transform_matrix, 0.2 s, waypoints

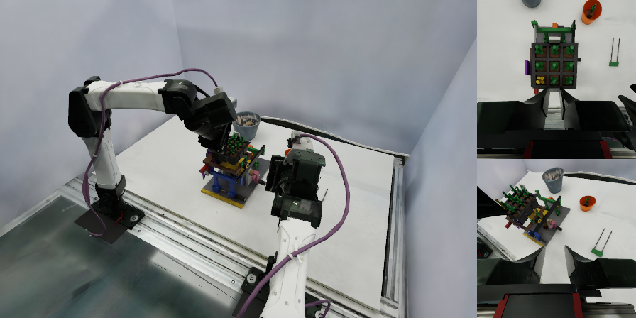R 218 -191 200, 77 56 -30, 53 -83 -19, 44. L 236 6 225, 71 0 -70, 1 -100 1, 22. Camera -290 -340 692, 68 37 -63, 47 -88 -1
right matrix: 0.356 0.525 0.773 0.218 0.008 -0.829 0.559 -0.191 0.935 -0.192 -0.299 0.200; gripper: 0.044
left matrix: 0.701 0.006 0.713 0.236 0.014 -1.000 -0.005 0.006 0.713 0.013 -0.701 0.225; gripper: 0.022

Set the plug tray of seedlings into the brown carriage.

right matrix: 0.353 0.532 0.770 0.218 0.013 -0.825 0.565 -0.192 0.935 -0.190 -0.298 0.199
left matrix: 0.704 0.007 0.710 0.238 0.003 -1.000 0.007 0.008 0.710 -0.003 -0.704 0.218; gripper: 0.000
